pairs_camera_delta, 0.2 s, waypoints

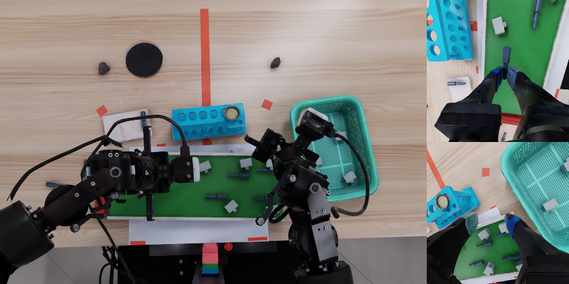R 128 3 764, -2 -34 94, 88 44 18, 40. L -87 60 759, 34 7 94, 5 99 -10, 7. Camera 856, 1 -17 -99

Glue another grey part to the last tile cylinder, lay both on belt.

R: position x=+28 y=-3 z=+4 rotation rx=-1.5 ry=-2.7 rz=+10.0 grip=+1 | L: position x=+11 y=+1 z=+10 rotation rx=-3.0 ry=-4.9 rz=+1.8 grip=-7
